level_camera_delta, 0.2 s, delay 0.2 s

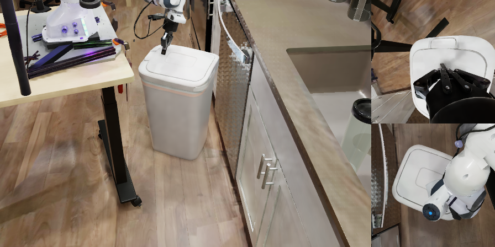R -105 1001 1695, -26 92 -30, 28 36 89, 0. Camera 701, 0 66 75, 100 -1 0

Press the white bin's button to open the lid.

R454466510500500500500
